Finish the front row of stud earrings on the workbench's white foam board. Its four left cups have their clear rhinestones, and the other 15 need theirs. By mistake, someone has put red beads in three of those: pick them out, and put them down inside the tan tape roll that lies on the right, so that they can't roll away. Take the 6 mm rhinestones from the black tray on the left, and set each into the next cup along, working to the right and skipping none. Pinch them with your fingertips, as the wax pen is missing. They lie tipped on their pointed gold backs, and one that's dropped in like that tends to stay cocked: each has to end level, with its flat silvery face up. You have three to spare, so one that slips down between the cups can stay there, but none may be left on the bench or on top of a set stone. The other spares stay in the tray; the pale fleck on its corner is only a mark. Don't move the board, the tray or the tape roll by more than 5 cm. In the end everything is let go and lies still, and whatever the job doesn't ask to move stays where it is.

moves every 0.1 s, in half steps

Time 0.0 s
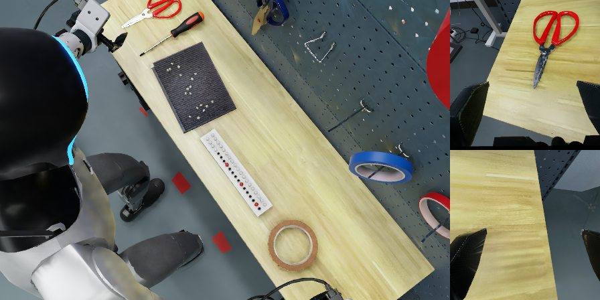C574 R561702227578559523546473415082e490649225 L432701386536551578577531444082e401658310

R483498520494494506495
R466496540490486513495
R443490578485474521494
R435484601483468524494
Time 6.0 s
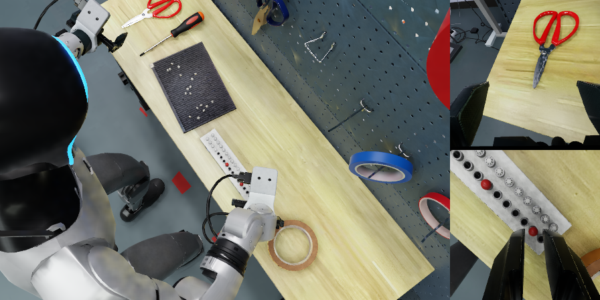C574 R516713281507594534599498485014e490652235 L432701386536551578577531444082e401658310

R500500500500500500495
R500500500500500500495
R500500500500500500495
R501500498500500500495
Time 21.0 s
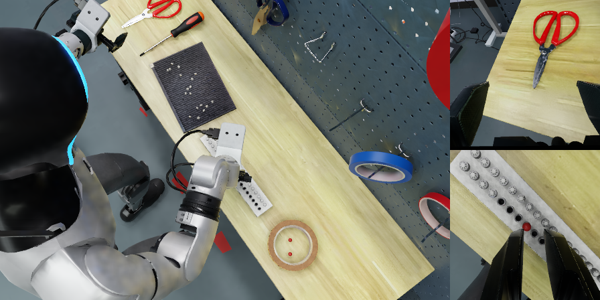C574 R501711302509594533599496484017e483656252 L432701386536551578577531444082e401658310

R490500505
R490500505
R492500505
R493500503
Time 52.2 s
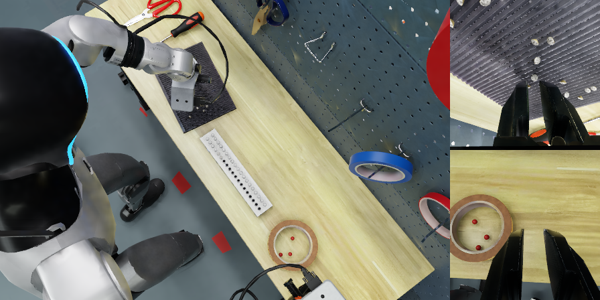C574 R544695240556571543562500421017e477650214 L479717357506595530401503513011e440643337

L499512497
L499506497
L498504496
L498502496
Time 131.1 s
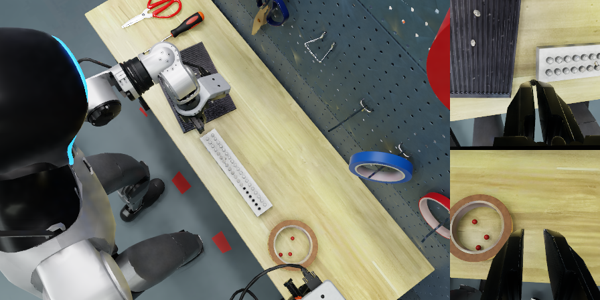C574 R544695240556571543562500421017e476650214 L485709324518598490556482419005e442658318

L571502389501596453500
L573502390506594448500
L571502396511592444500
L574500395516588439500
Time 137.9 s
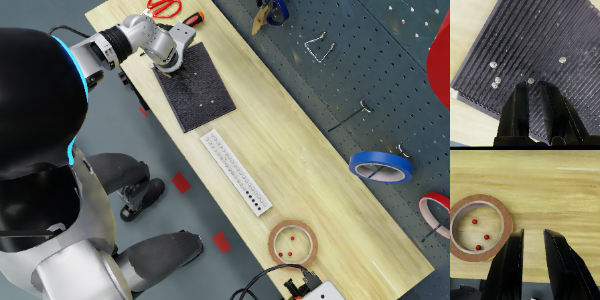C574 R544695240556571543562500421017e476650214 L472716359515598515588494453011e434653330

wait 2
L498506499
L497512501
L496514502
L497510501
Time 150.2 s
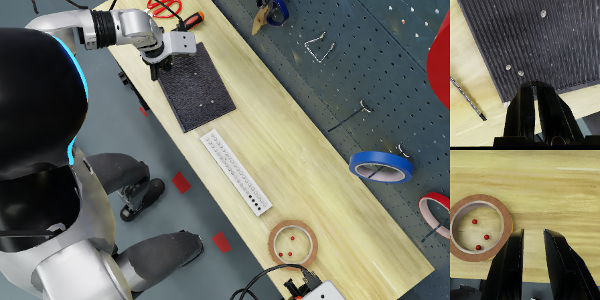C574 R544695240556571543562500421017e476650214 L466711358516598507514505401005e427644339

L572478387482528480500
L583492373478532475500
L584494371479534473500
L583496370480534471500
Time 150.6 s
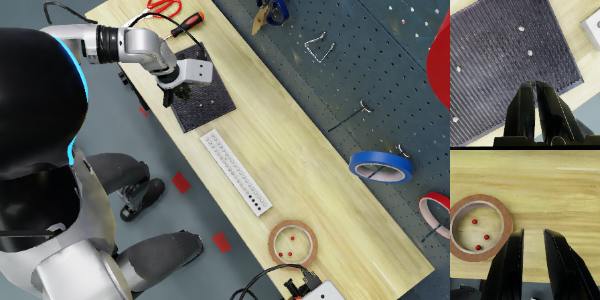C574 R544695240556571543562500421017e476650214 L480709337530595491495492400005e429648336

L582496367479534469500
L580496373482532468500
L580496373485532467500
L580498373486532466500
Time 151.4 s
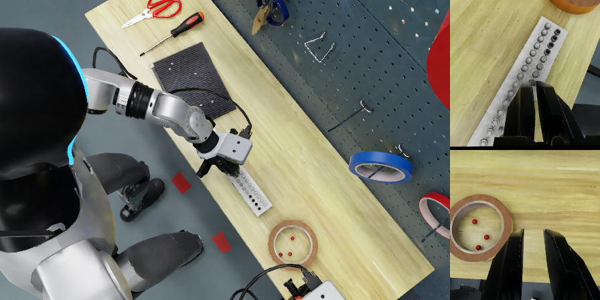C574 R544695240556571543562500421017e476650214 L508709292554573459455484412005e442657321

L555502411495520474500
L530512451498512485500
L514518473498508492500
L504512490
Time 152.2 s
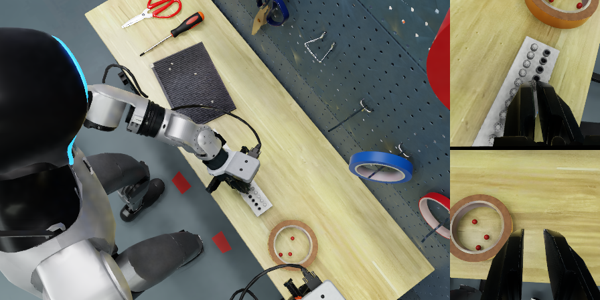C574 R544695240556571543562500421017e476650214 L513713286558569456450487415005e447657314

L505490484
L504492486
L501494491
L500498496
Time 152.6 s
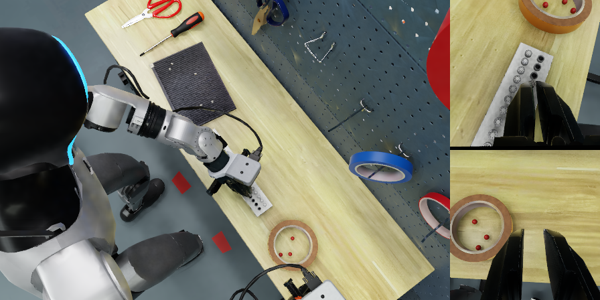C574 R544695240556571543562500421017e476650214 L513712284558568454448487416005e448657314

hold
hold
hold
L502506501
L501512503
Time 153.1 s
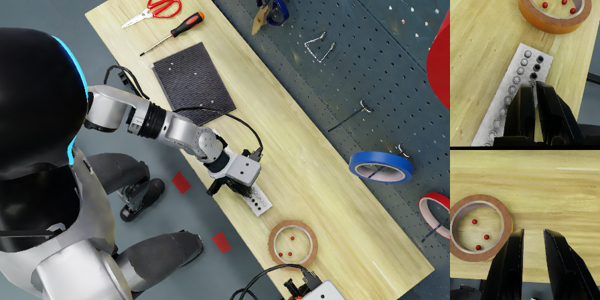C574 R544695240556571543562500421017e476650214 L513713284558568454448487415005e448657314

L502516501
L500510500
L499506502
hold
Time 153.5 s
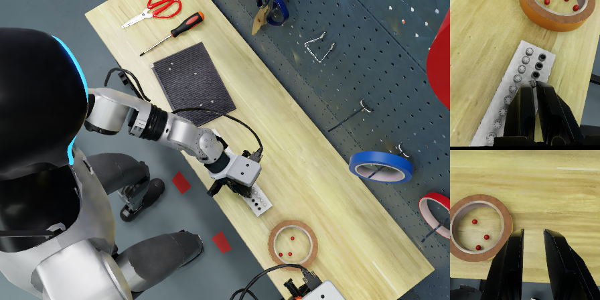C574 R544695240556571543562500421017e476650214 L513714284558568454448487415005e449657313

hold
L499502502500500500514
L499502502500500500506
hold
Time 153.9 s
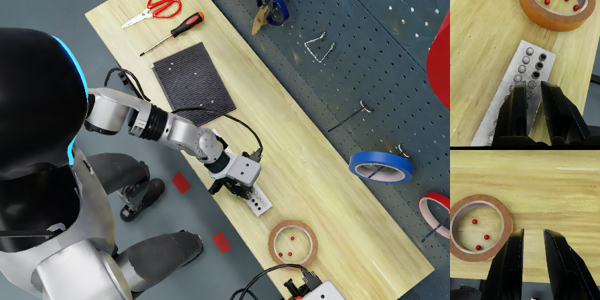C574 R544695240556571543562500421017e476650214 L513714284558567454448487415013e449657313

hold
hold
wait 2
L500486500
L500472500
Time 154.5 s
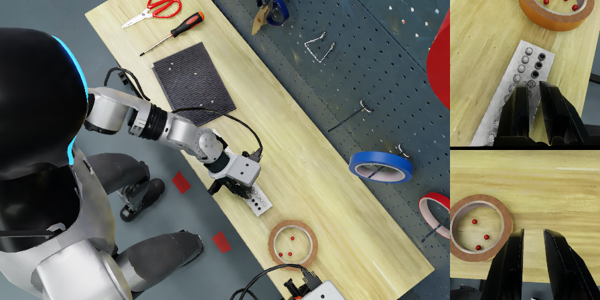C574 R544695240556571543562500421017e476650214 L513713284557568454448487416011e448657314

L486466522504496505500
L471470548507492511500
L448480581511488521500
L437484595510486525500
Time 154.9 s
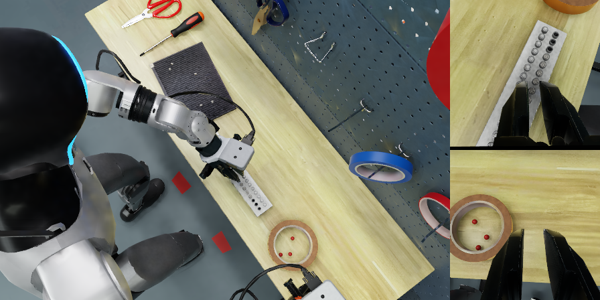C574 R544695240556571543562500421017e476650214 L507710296553575462453489413011e442656322

L429490611515484528500
L428490613515482528500
L426492616517480529500
L427494619519478530500
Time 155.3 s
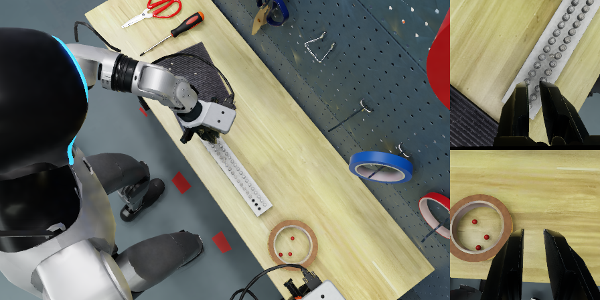C574 R544695240556571543562500421017e476650214 L493710317542588477464493407011e435651332

L427494619520478529500
L427494619520480529500
L428492625524478526500
L426494628524478526500
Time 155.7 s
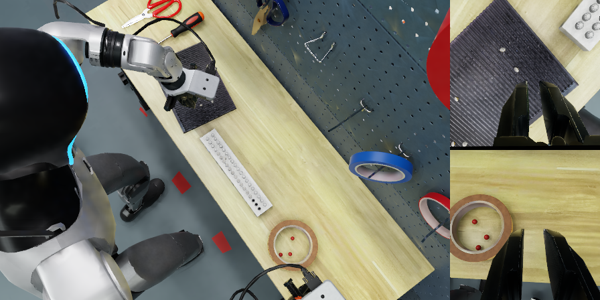C574 R544695240556571543562500421017e476650214 L480709338528596494476501403011e430645338

L422498630524476526500
L422498635525476525500
L435516617522480521500
L445534597518484516500
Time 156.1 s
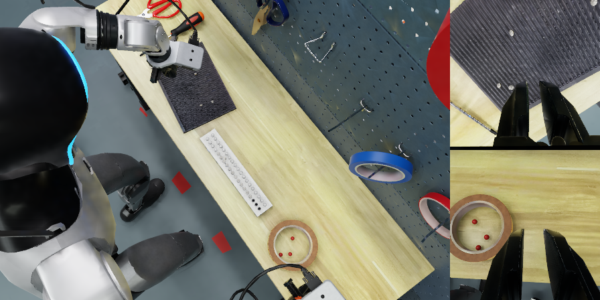C574 R544695240556571543562500421017e476650214 L469710356515599506485508401011e428641341

L468538560514490508500
L481532535507494504500
L493516519
L490504517
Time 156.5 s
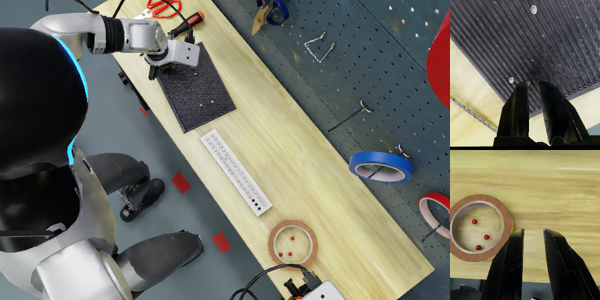C574 R544695240556571543562500421017e476650214 L465717362511599510488511401011e431644339

L496496514
L498496511
L497496512
L497496512
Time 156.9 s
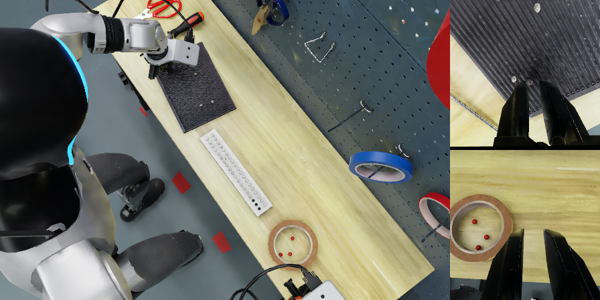C574 R544695240556571543562500421017e476650214 L465717362511599511489512401011e431644339

L496496510
L499496506
L498498503
L498498503
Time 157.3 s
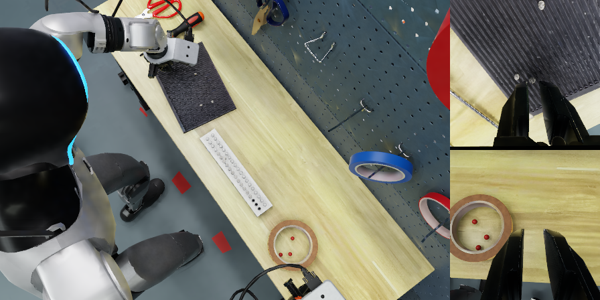C574 R544695240556571543562500421017e476650214 L464716363511599511489512401011e431643339

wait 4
L498506499
L499512497
L499514497
L500512496
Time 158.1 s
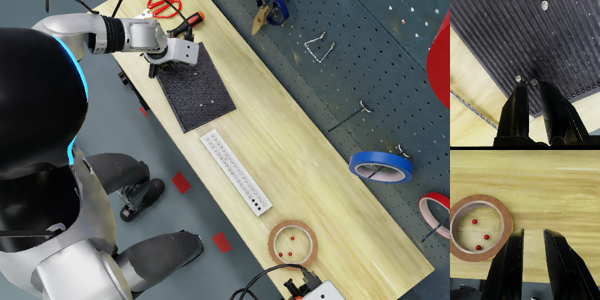C574 R544695240556571543562500421017e476650214 L465717364511599512490513401011e431644339

L499508497
L499506497
L500504496
L500504496
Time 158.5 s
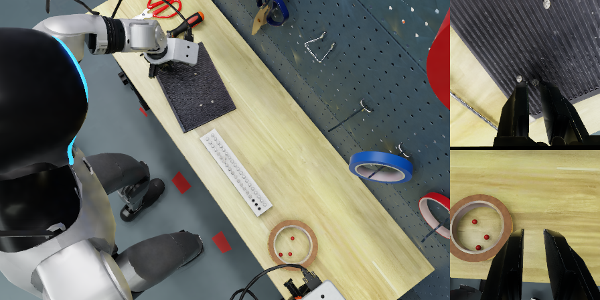C574 R544695240556571543562500421017e476650214 L464718364511599512490513401011e431644339

L500504496
hold
hold
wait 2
L501500498500500500495
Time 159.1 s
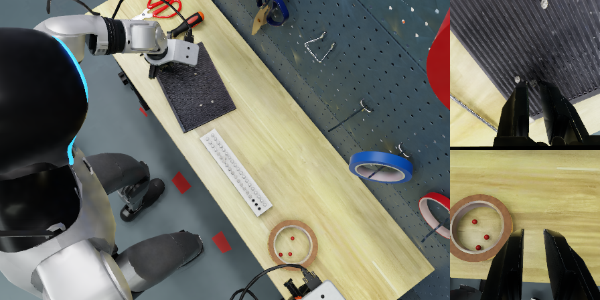C574 R544695240556571543562500421017e476650214 L464718363511599512489513401009e432644338

L501500498500500500495
L500500500501500498495
hold
hold
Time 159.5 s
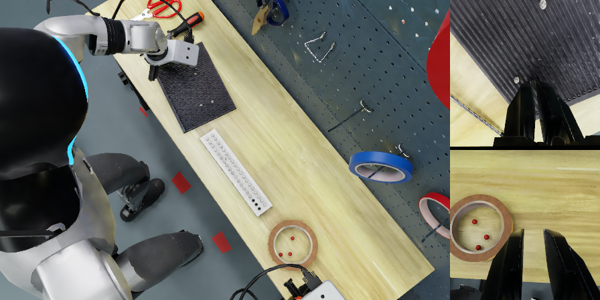C574 R544695240556571543562500421017e476650214 L465718363511599512489513401005e431644338

hold
L500500500500500500507
L500486500
L500472500
L516452474495504497500
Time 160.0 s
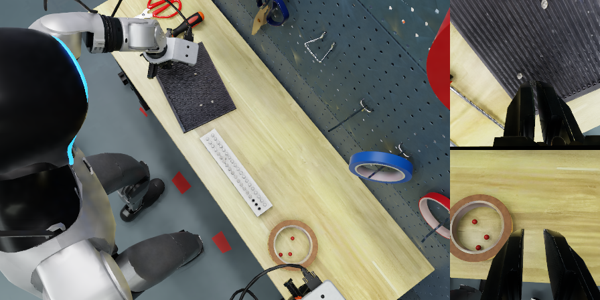C574 R544695240556571543562500421017e476650214 L465715363511599513488514402005e430643339

L534440446491510492500
L559458405483518485500
L570478383481522481500
L581494369480526476500
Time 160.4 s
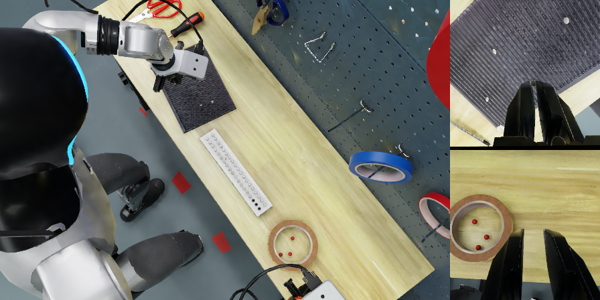C574 R544695240556571543562500421017e476650214 L474710347520598502478507403005e429643339

L581494372479526473500
L584494368478526470500
L583494373480524471500
L584494368481526470500
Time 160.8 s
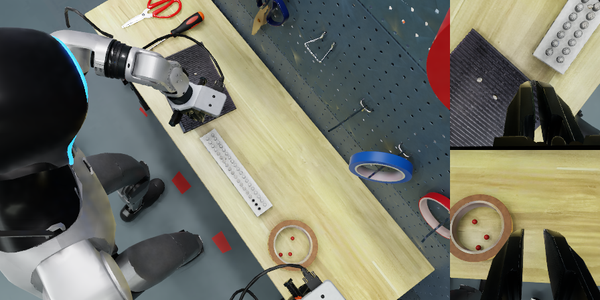C574 R544695240556571543562500421017e476650214 L488710324535592485464499407005e434649334

L580496373483526471500
L583494373484526469500
L582496379487524468500
L582498379488522467500
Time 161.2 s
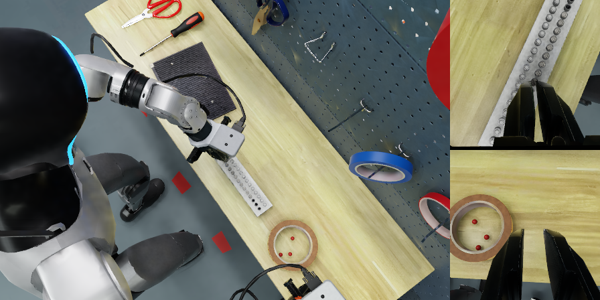C574 R544695240556571543562500421017e476650214 L502709301548582469450496413005e441654325

L583498377488522467500
L571498393492520471500
L557502415496518476500
L529516457499510486500
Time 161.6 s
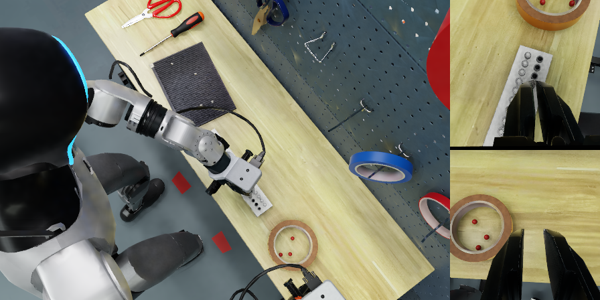C574 R544695240556571543562500421017e476650214 L514710284556572460442500419005e448656315

L513524482500506493500
L505514491
L502504489
L503494488
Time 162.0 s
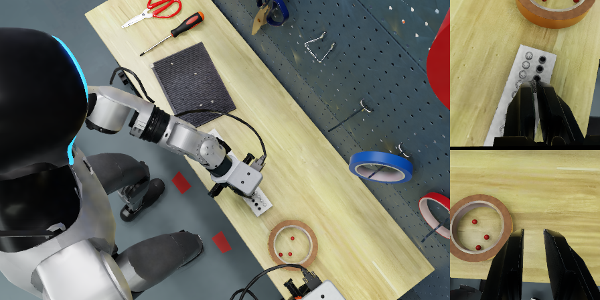C574 R544695240556571543562500421017e476650214 L514713284557572460442501419005e450656313

L502494485
L504494486
L504494486
L502494489
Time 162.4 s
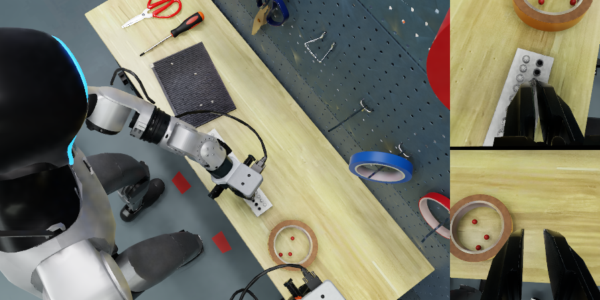C574 R544695240556571543562500421017e476650214 L515713283557571459441501419005e450656313

L501496494
L501496494
hold
hold
L500506500
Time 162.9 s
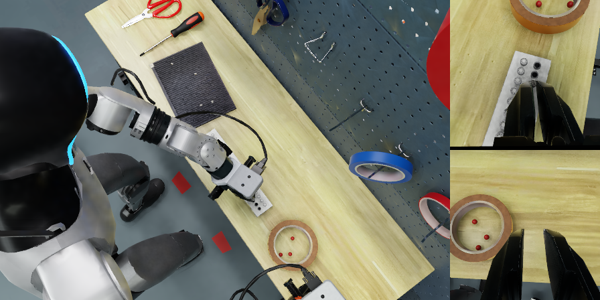C574 R544695240556571543562500421017e476650214 L515713282557571459440501420005e450656312

L502512501
L502516501
L500512504
L498506503
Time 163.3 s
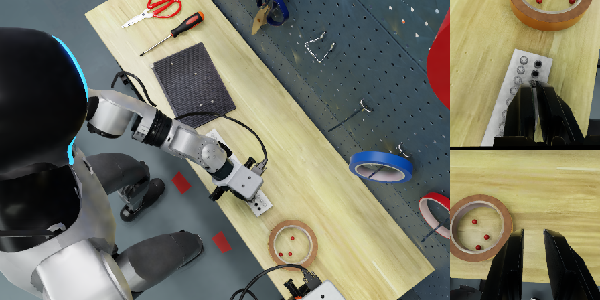C574 R544695240556571543562500421017e476650214 L515714282557571459440501420005e451656311

L499502502
hold
hold
L499502502500500500514
L499502502500500500506
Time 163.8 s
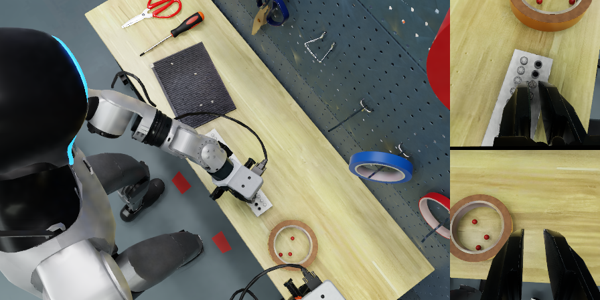C574 R544695240556571543562500421017e476650214 L515714282557571459440502420012e451656311

hold
hold
hold
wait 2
L500486500
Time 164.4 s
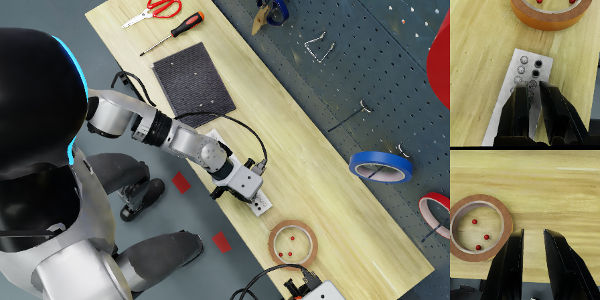C574 R544695240556571543562500421017e476650214 L515714282557571459440502420011e451656312

L500472500
L487468520498490508500
L475472544496480514500
L456480576493466526500
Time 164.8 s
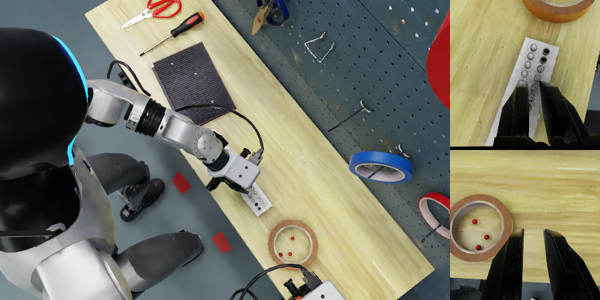C574 R544695240556571543562500421017e476650214 L512711288556575463446499416011e447656317

L443486596493458531500
L437488607492450532500
L437488607492448532500
L440486609494448529500
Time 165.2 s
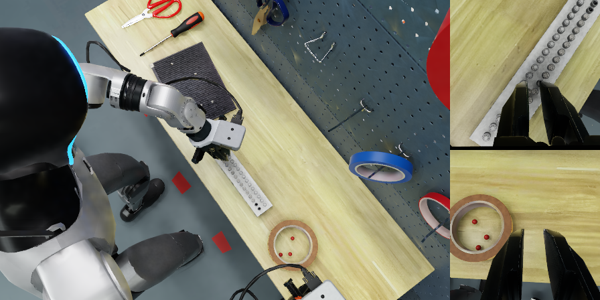C574 R544695240556571543562500421017e476650214 L500710307548584477473489404011e438656325

L438488612497446528500
L438490617499444528500
L438490617499444525500
L435492617502442523500
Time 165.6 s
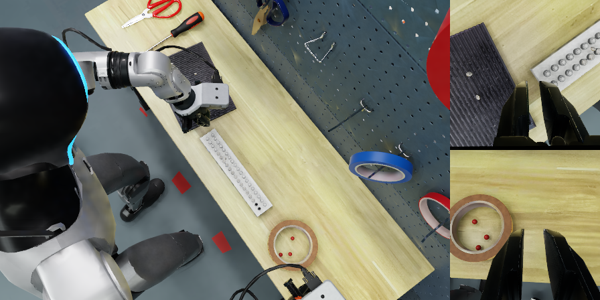C574 R544695240556571543562500421017e476650214 L488710328539592492507489401011e432655329

L431496620502440523500
L431496620505440519500
L429496623506438518500
L427498622508438514500
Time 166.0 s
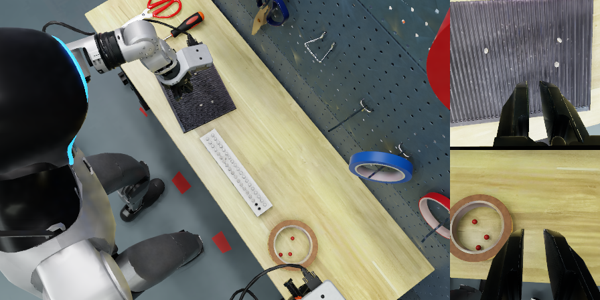C574 R544695240556571543562500421017e476650214 L477710349527596508542495409011e430653331

L427498622509438512500
L439514606508448510500
L452532590509458505500
L468538556505474503500
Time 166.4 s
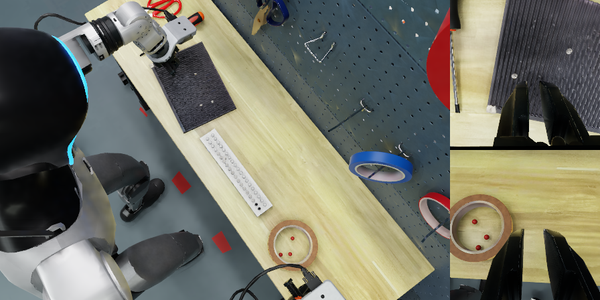C574 R544695240556571543562500421017e476650214 L468713364519597518566501425011e430651333

L477534530505488503500
L490516513
L496506507
L499498506
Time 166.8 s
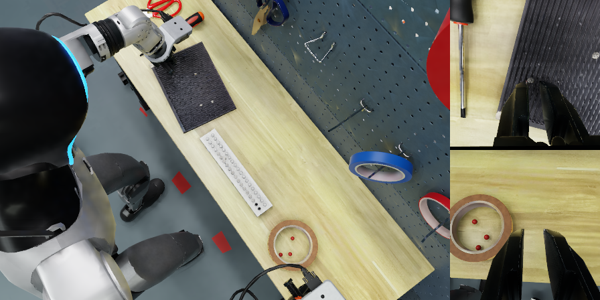C574 R544695240556571543562500421017e476650214 L466717366518596520568502427011e431651333

L500498504
L500498504
L499498506
L497498505
L498498503
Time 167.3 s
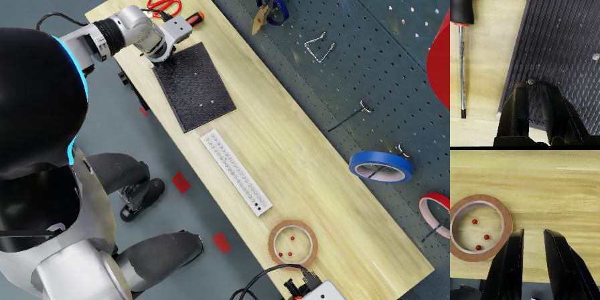C574 R544695240556571543562500421017e476650214 L466717367518596520569503427011e431651333

L498498503
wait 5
L498506499
L497512501
L497514501
L498512499
L504506498
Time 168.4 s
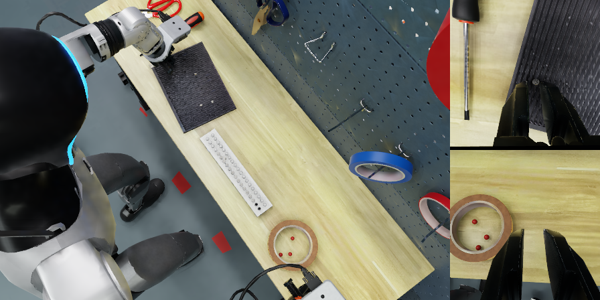C574 R544695240556571543562500421017e476650214 L465718368517596521569503428011e431651333

L505502496
L505502496
L505502496
L505502496
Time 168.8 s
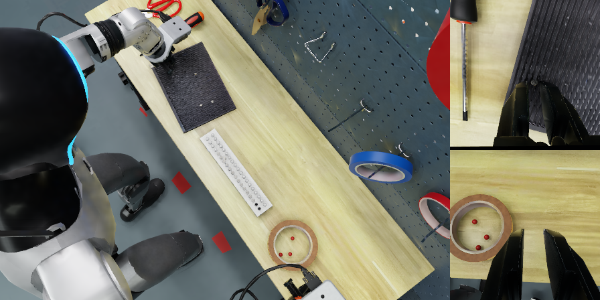C574 R544695240556571543562500421017e476650214 L465718367517596520569503428011e432651333

L504502498
L502502497
hold
hold
L501500498498500499495
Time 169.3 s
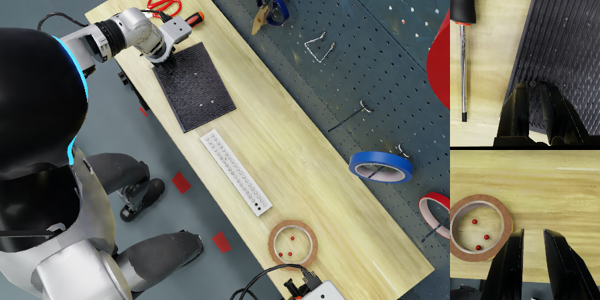C574 R544695240556571543562500421017e476650214 L466718367517596520569503427009e432651333

L501500498498500499495
L500500500500500500495
hold
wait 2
L498486499500500500507
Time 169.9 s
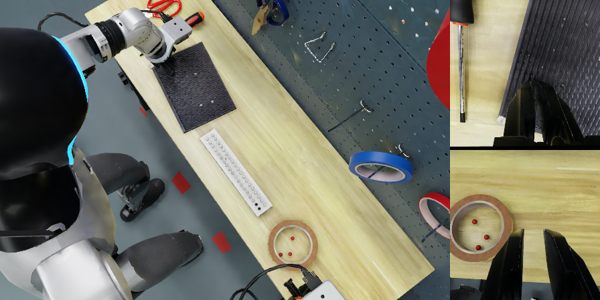C574 R544695240556571543562500421017e476650214 L466718367517596520568503427005e432651333

L500472500
L514450478497510498500
L531436458494522494500
L550452418490540489500
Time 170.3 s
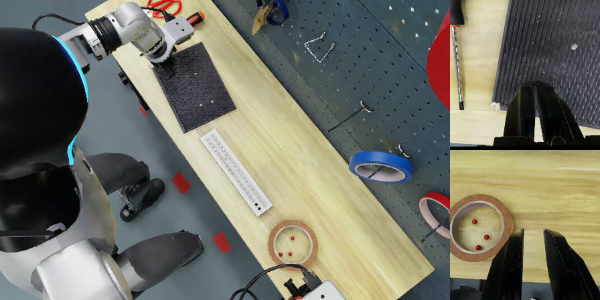C574 R544695240556571543562500421017e476650214 L468711362520597516562500421005e429651333

L564472396490552486500
L572488383490558482500
L575494375489560479500
L574498372489560477500
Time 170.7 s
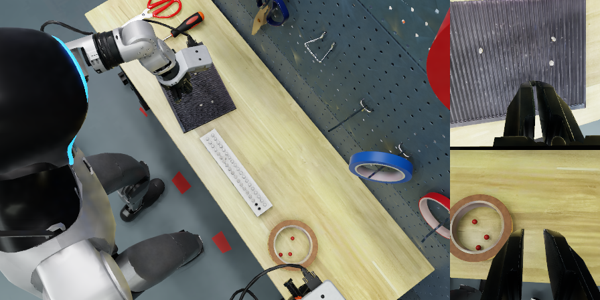C574 R544695240556571543562500421017e476650214 L480709342533595501532490406005e429653331

L575498375491560473500
L574498376493558470500
L575494379495556466500
L576494377496556465500
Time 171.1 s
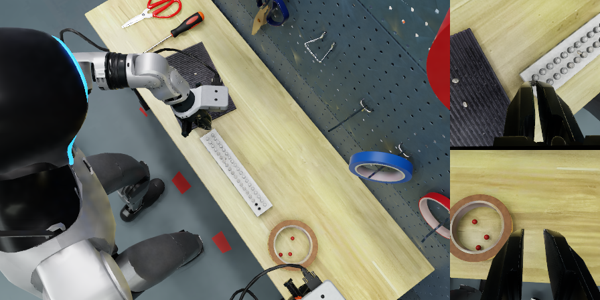C574 R544695240556571543562500421017e476650214 L491709322544588484500482402005e432655328

L577494376497556463500
L573498378500552462500
L572500380504552460500
L572500380505550458500
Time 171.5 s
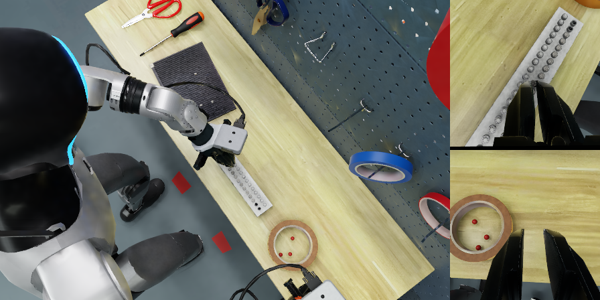C574 R544695240556571543562500421017e476650214 L506709298556575465461486409005e440657322

L572500380506548457500
L558504402506538464500
L548504422507530469500
L525518464506516483500
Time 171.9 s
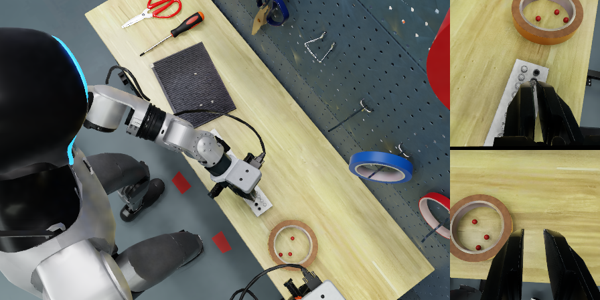C574 R544695240556571543562500421017e476650214 L516709281561564454441499420005e448657313

L513522480502508489500
L504518498
L506504494
L506494494
